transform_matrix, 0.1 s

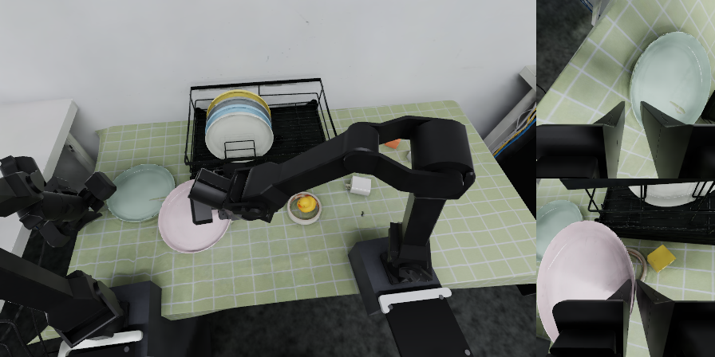R 209 39 100, 50 23 -84, 10 -97 -21, 3. L 270 363 56, 35 -20 -91, 50 -78 37, 17. Camera -125 2 711, 54 -9 -84, -17 -98 -1
right matrix: 0.861 0.099 0.499 0.209 -0.020 -0.974 0.227 0.039 0.508 -0.205 -0.836 0.100; gripper: 0.003
left matrix: 0.792 0.500 0.351 0.270 0.586 -0.785 -0.204 0.363 0.173 0.367 -0.914 0.056; gripper: 0.017

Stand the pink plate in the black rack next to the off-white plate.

right matrix: 0.820 0.224 0.527 0.213 0.117 -0.967 0.228 0.039 0.561 -0.125 -0.818 0.141; gripper: 0.000
left matrix: 0.792 0.501 0.349 0.270 0.586 -0.784 -0.204 0.363 0.172 0.366 -0.915 0.056; gripper: 0.018
